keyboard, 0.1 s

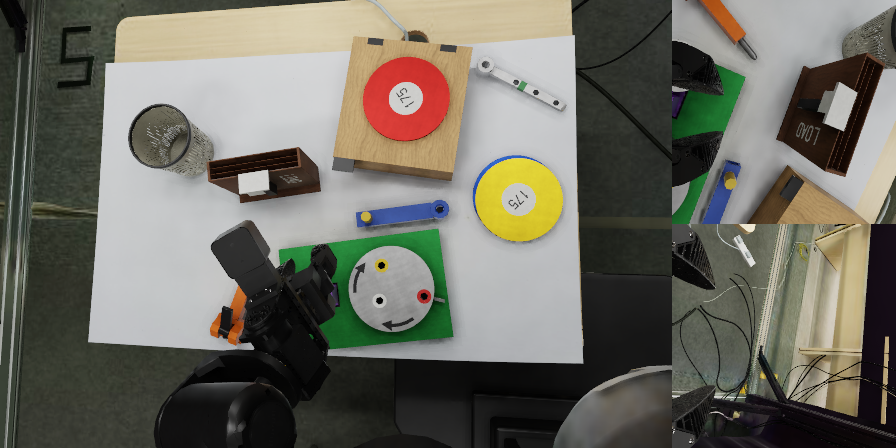R 560 670 323, -20 57 80, 97 0 24, 92. L -176 765 34, -13 89 44, 90 -8 43, 36. Camera 865, -17 98 10, 99 17 0

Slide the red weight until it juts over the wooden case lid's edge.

L> d7 r1 s1 k3 q1 l1 x3
